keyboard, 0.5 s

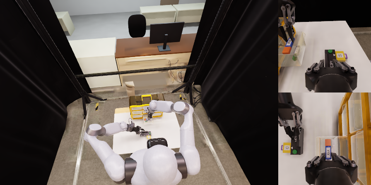R 72 1274 627, -17 98 -2, -9 0 100, 19. L 21 1318 487, 76 65 4, 6 -1 -100, 28. Camera 1383, -2 78 63, 100 3 0

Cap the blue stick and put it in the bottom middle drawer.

R> d1 f28 s1 x13 L> s1
